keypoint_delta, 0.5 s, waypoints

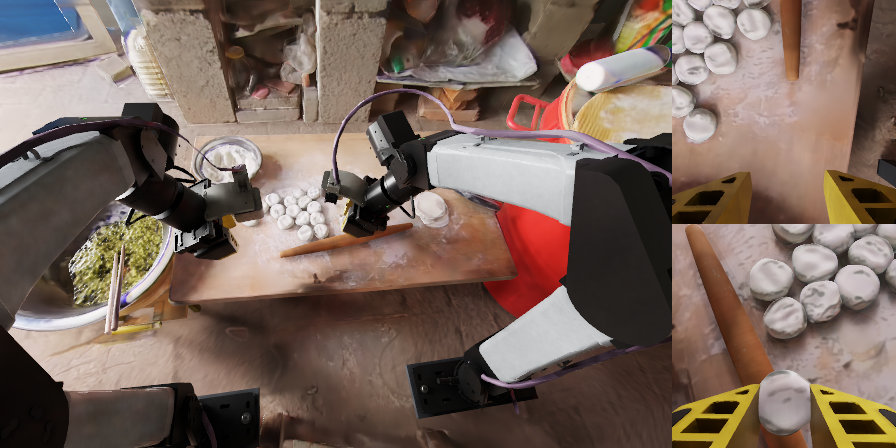R 57 526 313, -49 87 5, 15 3 99, 23. L -146 470 246, 41 91 10, 27 -1 -96, 38. Camera 587, 6 86 50, 100 -6 0

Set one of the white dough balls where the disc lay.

R506500425509501579548499552 L500500500501500496499500504
